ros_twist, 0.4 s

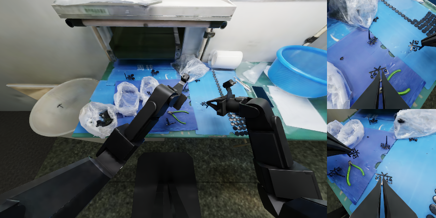R 471 -212 84, 56 51 -65, 54 -82 -18, 3. L 493 -59 89, 46 -45 -76, -68 -73 1, 4. Base. Camera 219 23 469, 49 -1 -87, -1 -100 0

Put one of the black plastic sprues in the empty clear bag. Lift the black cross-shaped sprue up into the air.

right_twist: {linear: {x: 0.068, y: 0.185, z: 0.129}, angular: {x: 0.95, y: 0.33, z: 0.70}}
right_gripper: {position: 0.000}
left_twist: {linear: {x: 0.007, y: 0.274, z: 0.110}, angular: {x: 0.25, y: 0.10, z: -0.75}}
left_gripper: {position: 0.000}
cmd_vel: {linear: {x: 0.000, y: 0.000}, angular: {z: 0.000}}
